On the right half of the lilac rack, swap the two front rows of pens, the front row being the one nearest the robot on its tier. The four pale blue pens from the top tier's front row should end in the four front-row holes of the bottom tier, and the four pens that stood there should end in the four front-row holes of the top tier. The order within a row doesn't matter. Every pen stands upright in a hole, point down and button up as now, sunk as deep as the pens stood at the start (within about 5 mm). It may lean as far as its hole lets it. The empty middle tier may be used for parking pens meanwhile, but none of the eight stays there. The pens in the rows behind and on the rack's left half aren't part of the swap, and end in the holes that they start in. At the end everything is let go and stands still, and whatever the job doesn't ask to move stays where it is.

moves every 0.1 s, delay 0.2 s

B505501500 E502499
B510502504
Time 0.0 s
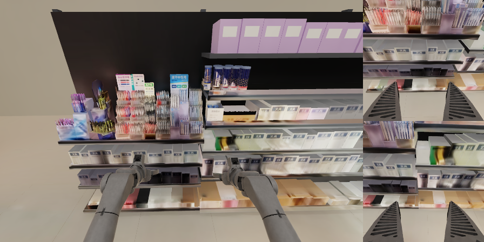C526 R565665412500565576600498502118e555604265 L451660413500563577600499501119e440604266 E500527

B514503506
B518504506
B520505507
B521505508
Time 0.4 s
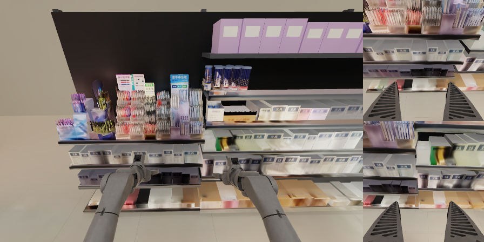C525 R563663412500565576600498502118e553602265 L449658413500563577600499501119e438602266 E500527

B521505508
B521505508
B521506508
B522506508
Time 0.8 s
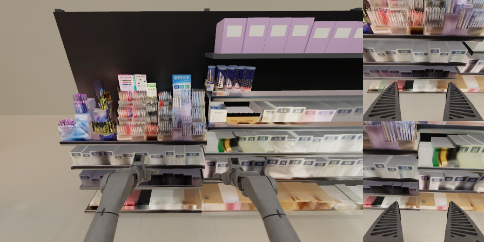C525 R568666416500565576600498502118e557605268 L454660417500563577600499501119e442604269 E500527

B522506508
B522506508
B522506508
B521506508
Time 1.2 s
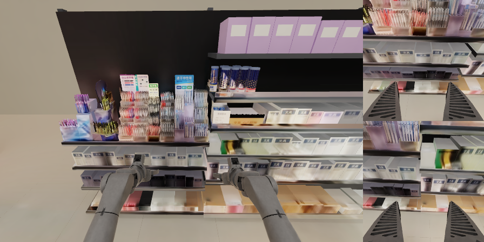C526 R564668414499565576600498503118e555607267 L450662414499563577600499502119e440607267 E500527

B521506508
B521506508
B521505508
B522505508
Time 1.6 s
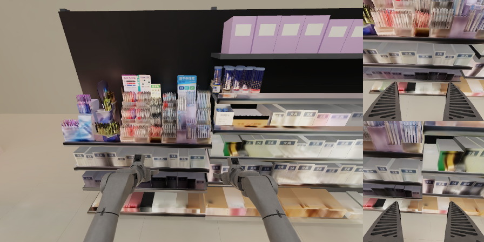C526 R558665411500565576600498502118e548604263 L444659412500563577600499501119e433603264 E500527

B522505508
B522506508
B522506508
B521506508
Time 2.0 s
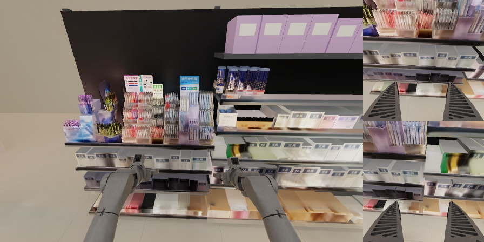C526 R566661414499565576600498503118e556600267 L452655414499563577600499501119e441600267 E500527

B521506507
B521506507
B521506508
B522506508
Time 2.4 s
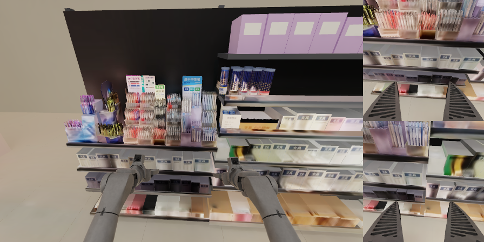C526 R565664410500565576600498503118e556603263 L451658411499563577600499501119e441602263 E500527

B522505508
B522505508
B522505508
B521506508
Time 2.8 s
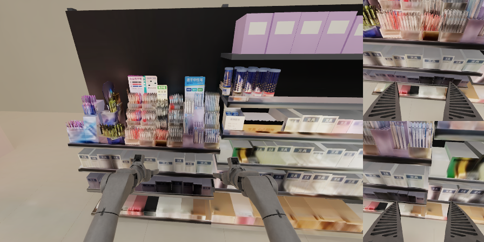C526 R565667414500565576600498503118e555606266 L451661414499563577600499501119e440605267 E500527

B521506508
B521506508
B522506508
B522505508
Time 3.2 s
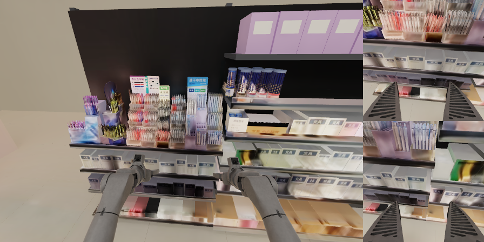C526 R562666411500565576600498502118e552605263 L448660411500563577600499501119e437604264 E500527

B522505508
B522505508
B522506508
B521506508
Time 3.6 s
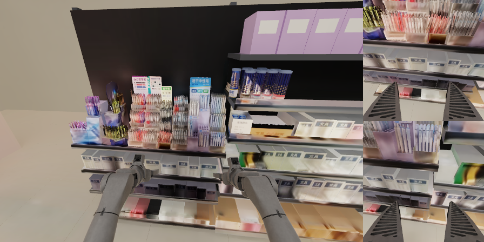C525 R564667413499565576600498503118e555606265 L450661413499563577600499501119e440605266 E500527

B521506508
B521506508
B522506508
B522505508
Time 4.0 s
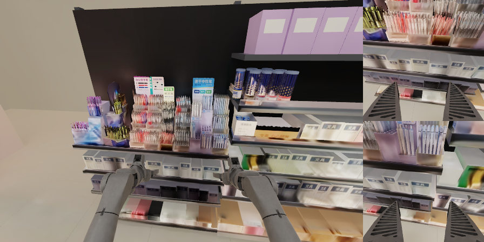C526 R563668410500565576600498503118e554607263 L449662410499563577600499501119e439607263 E500527

B522505508
B522505508
B522506507
B522506507
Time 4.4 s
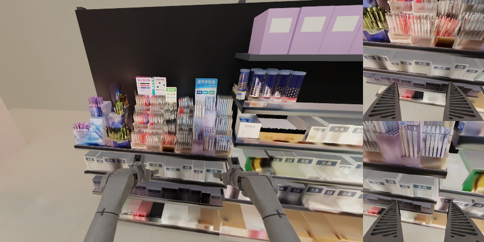C526 R562664412499565576600498503118e553603265 L448659412499563577600499501119e438603265 E500527

B522506508
B522506508
B521505508
B521505508
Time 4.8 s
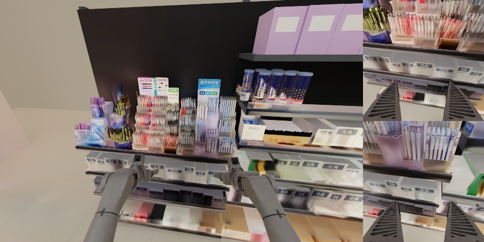C526 R560668409500565576600498502118e550607261 L446663409500563577600499501119e435607262 E500527

B521505508
B521505508
B522506508
B522506508
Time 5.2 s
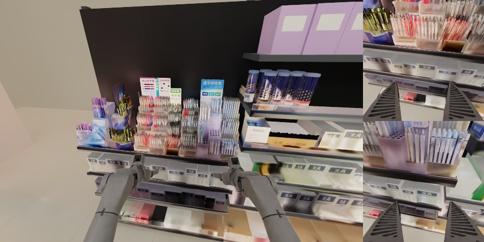C525 R561664413501565576600498501118e550603265 L447658415500563577600499500119e435603267 E500527

B517505506
B512504503
B508503502
hold
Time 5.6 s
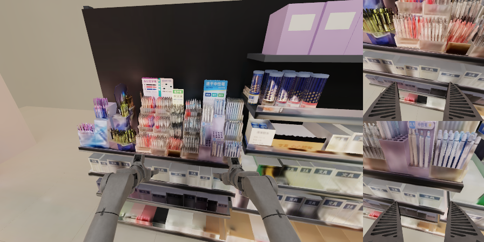C526 R564668413501565576600498501118e552607265 L450662415501563577600499500119e437606267 E500527

hold
hold
hold
hold
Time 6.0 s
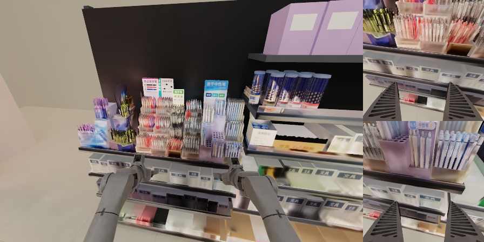C526 R564668412501565576600498501118e552607265 L450662414501563577600499500119e437606267 E500527

R500496503502500500460
R501491507503500500460
R502483513506500501460
R503476519509500501460
R504468525511500501460
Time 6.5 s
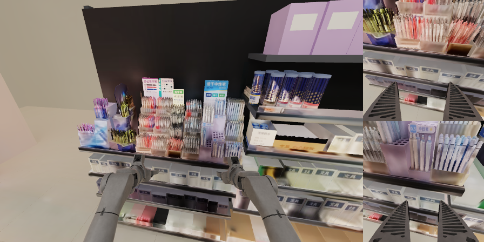C526 R564666414500563577600498501070e552607265 L450662414501563577600499500119e437606267 E500527

R504466526512500501472
R504467525512501502488
R504469524511501502500
R503475520509500501500
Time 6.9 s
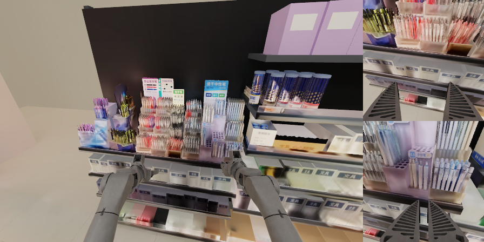C526 R565652424500549587600499501013e553607266 L450662414501563577600499500119e437606267 E500527

R502478517507500501500
R502484513505500501500
R502488510504500501500
R501493506
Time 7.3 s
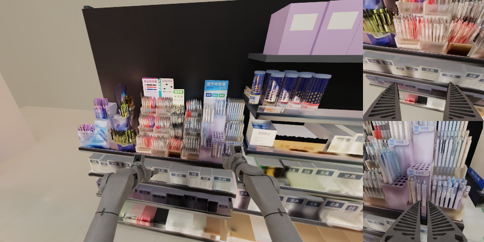C526 R566645430500542591600500501013e553607267 L450662414501563577600499500119e437606267 E500527

R501496503
R501497502
R501498501
R501498501
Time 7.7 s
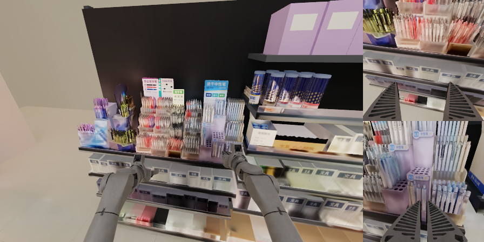C526 R566643431499539592600500501013e553606268 L450662414501563577600499500119e437606267 E500527

R501498501
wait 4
R500494502
R501488504
R501483505
R501481506
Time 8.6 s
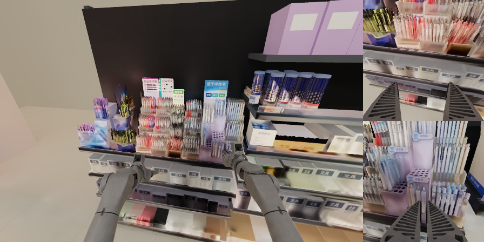C526 R566641432499539592600500501013e553606268 L450662414501563577600499500119e437606267 E500527

R501485508
R501490510
R500497512
R500501513
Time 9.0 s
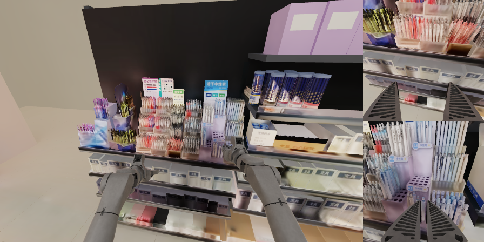C526 R567633436499538592600500501013e554605272 L450662414501563577600499500119e437606267 E500527

R500502516
R499499518
R499499515
R499500511
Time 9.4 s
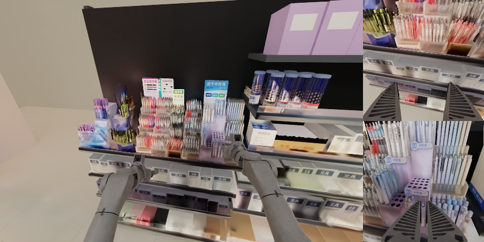C526 R567634441499539592600501500013e554603277 L450662414501563577600499500119e437606267 E500527

R498502506
R498503503
R498503501
R498503500
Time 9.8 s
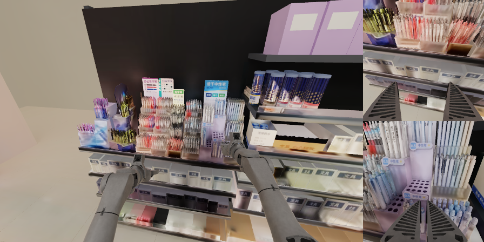C526 R567635444499539592600501500013e554602281 L450662414501563577600499500119e437606267 E500527

R498503500
R498504500
R498503500
R498502499
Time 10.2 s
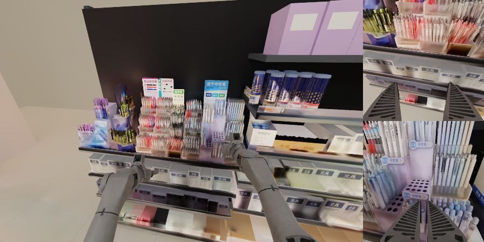C526 R567635445499539592600501500013e554602281 L450662414501563577600499500119e437606267 E500527

R498501499
R498501500
R498501500
R498501499
R498501499
R498501500
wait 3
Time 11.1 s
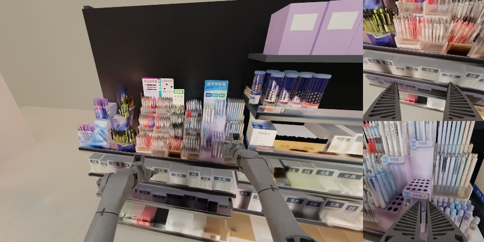C526 R567636445499539592600501501013e554602281 L450662414501563577600499500119e437606267 E500527

hold
R500501500500500499495
R500500500500500499495
R501500500500500500495
R501500500500500500495
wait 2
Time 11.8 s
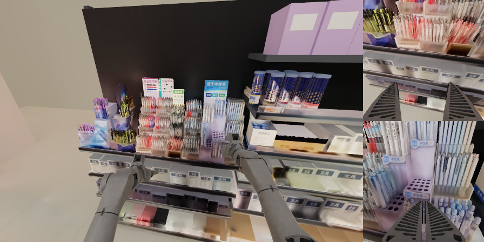C526 R567636445499539592600500501004e554602281 L450662414501563577600499500119e437606267 E500527

R499492501500500500507
R498485502
R498467502
R498453502
R498442501
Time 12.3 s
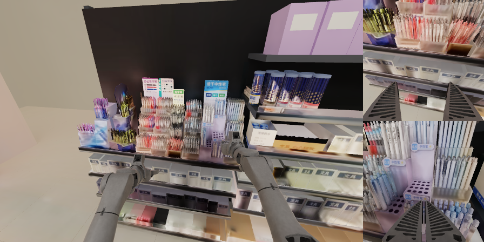C526 R567630445499539592600500501004e554601282 L450662414501563577600499500119e437606267 E500527

R498438501
R499440501
R499444501
R499452502
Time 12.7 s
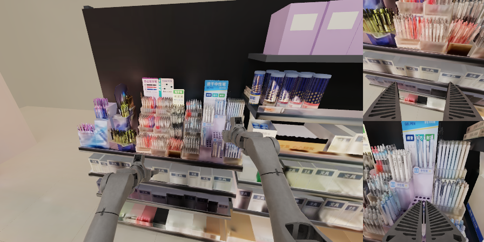C526 R566608445499539592600500501004e554598288 L450662414501563577600499500119e437606267 E500527

R499456503
R499465510
R498472518
R497484527
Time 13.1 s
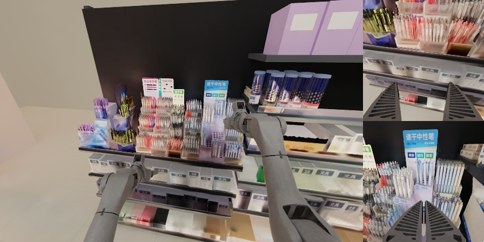C526 R566594446499539592600500501004e554594294 L450662414501563577600499500119e437606267 E500527

R496491533
R496496532
R496500528
R497508519
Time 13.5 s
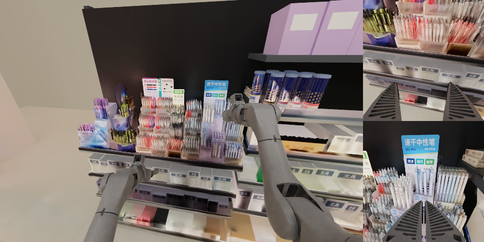C526 R566590456499540592600500501004e553587303 L450662414501563577600499500119e437606267 E500527

R498512511
R498512505
R498511502
R498509500
